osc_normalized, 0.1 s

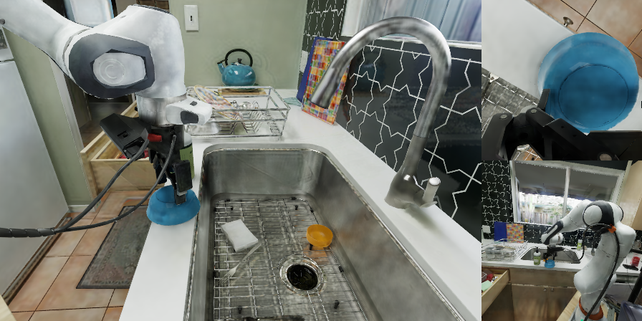R 444 -83 40, -1 2 -100, 28 96 2, 89. Camera 147 -477 369, 72 51 -46, 59 -81 2

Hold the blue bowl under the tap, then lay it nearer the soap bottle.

[-0.003, 0.004, 0.001, 0.000, 0.000, 0.000, -1.00]
